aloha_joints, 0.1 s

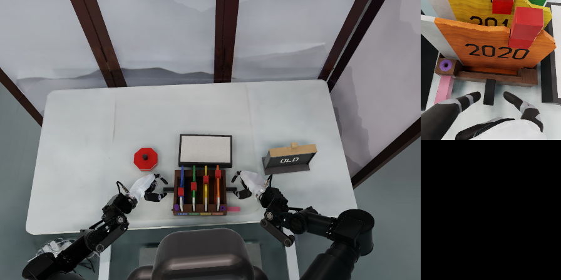R joints 56 -35 -2 96 -61 -25 -30, 398 -120 56, -6 63 -78, 99 10 0, 31, tips -31 129 184, -36 175 192, -34 130 137, -57 132 135, -75 133 133. L joints -23 28 -39 -89 78 5 24, 396 125 42, -1 -84 -54, 100 -1 0, 31, tips 48 127 182, 54 173 190, 48 129 136, 70 131 131, 89 132 128. Camera 1 -12 1275, 43 -2 -90, -1 -100 2
[-0.406, 0.484, -0.681, -1.555, 1.356, 0.087, 0.411, 0.33, 0.048, 0.127, 0.182, 0.054, 0.173, 0.190, 0.048, 0.129, 0.136, 0.070, 0.131, 0.131, 0.089, 0.132, 0.128, 0.983, -0.605, -0.040, 1.676, -1.062, -0.432, -0.528, 0.34, -0.031, 0.129, 0.184, -0.036, 0.175, 0.192, -0.034, 0.130, 0.137, -0.057, 0.132, 0.135, -0.075, 0.133, 0.133]

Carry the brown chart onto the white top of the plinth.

[-0.403, 0.463, -0.670, -1.528, 1.368, 0.096, 0.395, 0.40, 0.048, 0.127, 0.182, 0.054, 0.173, 0.190, 0.048, 0.129, 0.136, 0.070, 0.131, 0.131, 0.089, 0.132, 0.128, 0.957, -0.569, -0.051, 1.635, -1.073, -0.447, -0.508, 0.39, -0.030, 0.130, 0.184, -0.036, 0.175, 0.192, -0.034, 0.130, 0.137, -0.057, 0.132, 0.135, -0.075, 0.133, 0.133]
